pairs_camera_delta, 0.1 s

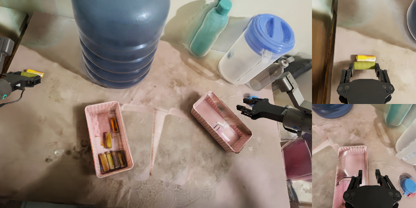R 304 2 708, -60 -24 76, 73 -55 41, 34. L -434 -94 692, -6 -35 94, 97 20 13, 54. Camera 706, 21 -40 -89

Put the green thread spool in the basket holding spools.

R: position x=+0 y=+0 z=+0 rotation rx=+0.1 ry=+0.0 rz=+0.0 grip=+1 | L: position x=+23 y=-3 z=-45 rotation rx=+0.5 ry=-0.1 rz=+0.4 grip=-41
